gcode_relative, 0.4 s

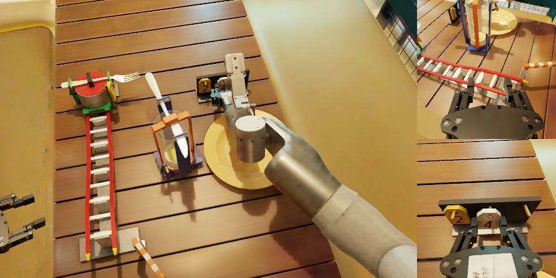R 670 -66 66, 89 1 -46, 1 -100 -1, 31. L 360 344 211, 39 -84 -37, -91 -42 0, 43. Camera 113 78 809, 49 -9 -87, -18 -98 0

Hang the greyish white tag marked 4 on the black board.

T1 G91 G1 X6.7 Y-0.4 Z-2.9 A-0.1 B0.0 C0.1 S25.0
T2 G91 G1 X0.0 Y0.0 Z0.0 A0.0 B0.0 C0.0 S43.4
